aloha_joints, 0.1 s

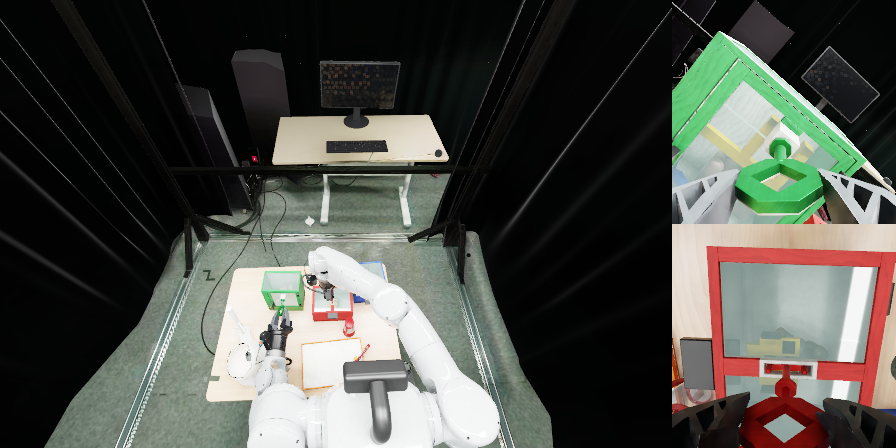R joints -5 -107 -25 -32 31 44 70, 478 87 167, -2 -7 -100, 100 0 -2, 42. L joints 122 -71 -95 -102 -61 -13 -16, 405 291 167, 100 -4 -1, -3 -76 65, 42. Camera -57 72 1274, 64 -1 -77, -3 -100 -1
[2.132, -1.245, -1.651, -1.773, -1.063, -0.233, -0.281, 0.53, -0.090, -1.870, -0.443, -0.562, 0.546, 0.773, 1.230, 0.53]

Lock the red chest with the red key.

[2.132, -1.245, -1.651, -1.773, -1.063, -0.233, -0.281, 0.00, -0.096, -1.869, -0.444, -0.561, 0.545, 0.772, 1.222, 0.00]
